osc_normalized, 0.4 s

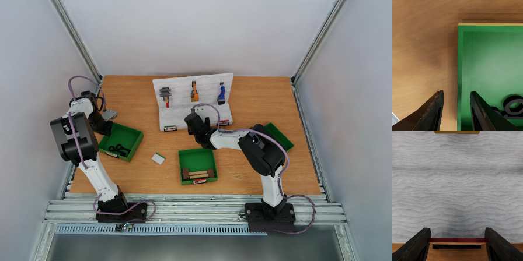R 412 -3 76, 82 10 -57, 12 -99 -1, 55. L 352 435 44, 1 0 -100, -32 -95 0, 29. Camera -156 5 951, 50 0 -86, 0 -100 1

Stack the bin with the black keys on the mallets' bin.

[0.000, 0.000, 0.000, 0.000, 0.000, 0.000, 0.68, -0.001, -0.001, -0.003, 0.000, 0.000, 0.000, 0.40]
